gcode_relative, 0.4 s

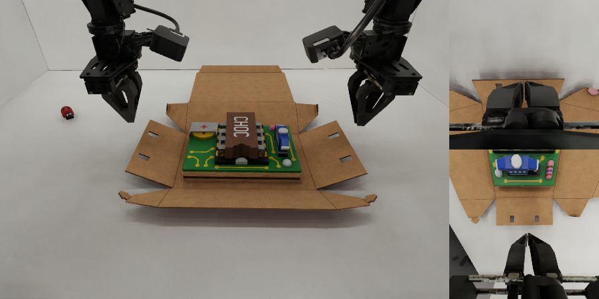R 291 -224 92, 1 0 -100, 100 -2 1, 0. L 299 171 95, 2 0 -100, 100 -2 2, 0. Camera -110 -3 320, 80 2 -60, 2 -100 -1

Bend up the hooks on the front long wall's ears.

T1 G91 G1 X-97.8 Y1.0 Z-3.7 A-0.2 B0.3 C0.3 S0.0
T2 G91 G1 X-98.1 Y3.2 Z-4.2 A0.1 B0.6 C-0.3 S0.0
